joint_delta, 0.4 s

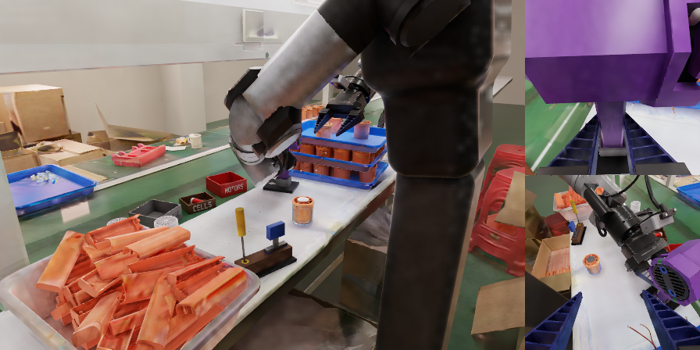R joints -46 -97 77 -114 10 -35 -24, 282 -175 200, 16 85 -51, 97 -23 -8, 82. L joints -51 22 -71 -58 -5 -21 40, 416 -155 92, 28 -92 -26, -96 -29 0, 30. Camera -192 761 439, 57 -75 -34, -80 -60 -1

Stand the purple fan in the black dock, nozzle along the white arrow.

R502495517444479586574499 L504512499489499497501526
